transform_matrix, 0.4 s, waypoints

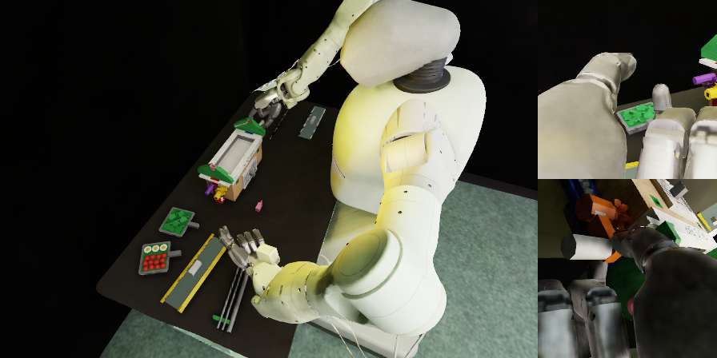R 489 -139 140, 7 52 -85, -99 10 -1, 13, tips -28 -86 195, -26 -104 195, -15 -76 100, 4 -80 92, 22 -87 79. L 395 364 191, 82 -37 44, 12 -64 -76, 30, tips -34 85 195, -32 122 194, -12 79 98, 5 80 91, 24 86 80. Camera 148 690 863, 22 -61 -76, -94 -34 0
right matrix: -0.082 -0.994 0.067 0.489 -0.848 0.104 0.520 -0.139 -0.524 -0.014 -0.852 0.140; gripper: 0.013; thumb: -0.028 -0.086 0.195; index: -0.026 -0.104 0.195; middle: -0.015 -0.076 0.100; ring: 0.004 -0.080 0.092; little: 0.022 -0.087 0.079
left matrix: -0.562 0.123 0.818 0.395 -0.676 -0.637 -0.369 0.364 0.476 -0.761 0.441 0.191; gripper: 0.030; thumb: -0.034 0.085 0.195; index: -0.032 0.122 0.194; middle: -0.012 0.079 0.098; ring: 0.005 0.080 0.091; little: 0.024 0.086 0.080

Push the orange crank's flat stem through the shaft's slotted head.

right matrix: -0.087 -0.994 0.070 0.489 -0.846 0.111 0.521 -0.138 -0.526 -0.014 -0.851 0.135; gripper: 0.000; thumb: -0.029 -0.086 0.195
left matrix: -0.560 0.127 0.819 0.395 -0.680 -0.634 -0.367 0.365 0.473 -0.763 0.441 0.191; gripper: 0.031; index: -0.032 0.121 0.194
